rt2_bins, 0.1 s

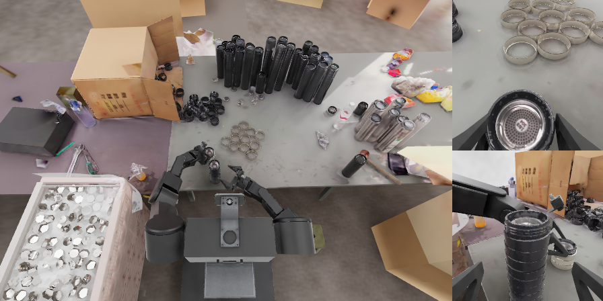R 408 11 162, 57 82 0, 82 -57 0, 87. L 599 107 61, 57 -64 -51, -75 -66 -2, 59. Camera -153 15 1311, 52 -1 -85, -1 -100 0

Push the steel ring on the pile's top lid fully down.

0 128 128 128 128 128 128 31 128 128 130 128 128 128 96
